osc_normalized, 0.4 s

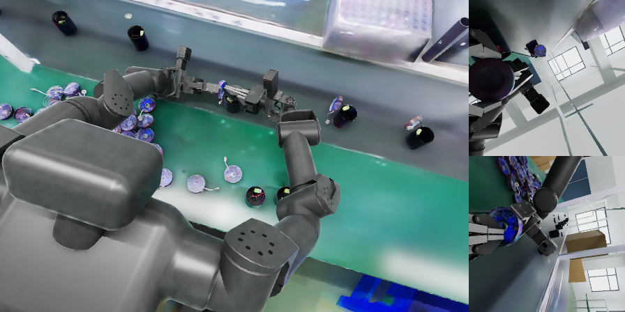R 505 -19 88, 11 98 -18, 97 -14 -20, 2. L 496 11 91, 8 -97 21, -47 15 87, 60. Camera 54 -190 921, 28 9 -96, 34 -94 1

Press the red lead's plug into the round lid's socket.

[0.003, 0.017, 0.000, 0.000, 0.000, 0.000, 1.00, -0.002, -0.001, -0.001, 0.000, 0.000, 0.000, 0.65]
